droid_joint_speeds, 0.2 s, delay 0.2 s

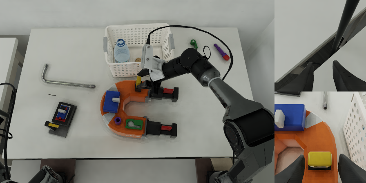R joints 20 107 -77 51 55 -91, 345 -21 136, 7 67 -74, 99 -12 -1, 43. L joints 49 49 -34 -2 38 0, 157 478 178, 43 52 -74, 77 -64 0, 25. Camera 2 5 856, 39 -1 -92, -1 -100 1

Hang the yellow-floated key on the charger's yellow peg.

[0.01, 0.00, 0.01, 0.00, -0.02, 0.00, 0.51, 0.00, 0.00, 0.00, 0.00, 0.00, 0.00, 0.70]
